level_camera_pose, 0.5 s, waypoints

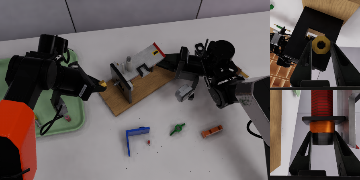R 62 811 409, -99 0 17, 0 -100 1, 30. L -93 809 330, 69 72 11, -52 38 76, 26. Camera 912, 0 93 36, 100 0 0
R515703352401500517500400501030 L477702333569572511448538576026

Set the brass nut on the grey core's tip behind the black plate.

R515703352401500517500400501019 L481700330574567508449547572000
